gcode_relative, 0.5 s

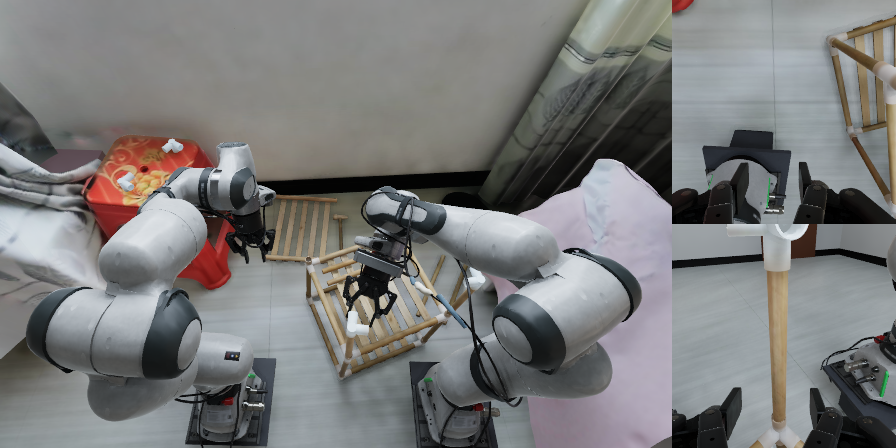R 119 -44 443, -84 34 -41, 38 92 -1, 61. L 301 256 417, -39 -6 -92, 9 -100 2, 46. Camera -170 26 1345, 54 0 -84, 2 -100 2

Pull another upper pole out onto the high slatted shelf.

T1 G91 G1 X0.2 Y0.4 Z0.0 A0.0 B0.0 C0.0 S59.9
T2 G91 G1 X-28.3 Y-62.7 Z-22.6 A-0.2 B3.5 C5.5 S45.6
